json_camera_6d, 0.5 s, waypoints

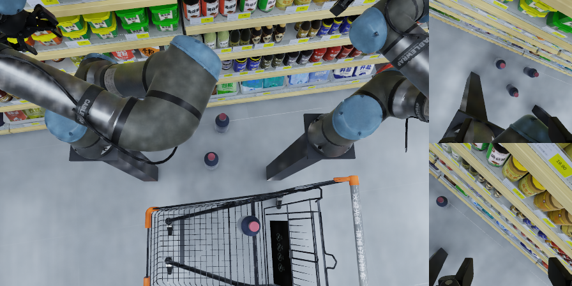R 372 -416 879, 1 -11 99, 63 -77 -9, 79. L -460 -274 835, 16 14 98, 83 -55 -6, 79. Camera 474, 1 -23 -97
{"right": {"position": [0.372, -0.416, 0.879], "rotation": [-0.774, -0.630, -0.065, 0.633, -0.769, -0.090], "gripper": 0.079}, "left": {"position": [-0.460, -0.274, 0.835], "rotation": [-0.528, -0.824, 0.206, 0.833, -0.549, -0.060], "gripper": 0.079}}

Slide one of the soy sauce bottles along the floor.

{"right": {"position": [0.300, -0.353, 0.995], "rotation": [-0.998, -0.023, 0.066, 0.021, -0.999, -0.024], "gripper": 0.079}, "left": {"position": [-0.383, -0.234, 0.953], "rotation": [-0.578, -0.742, 0.340, 0.813, -0.559, 0.161], "gripper": 0.078}}
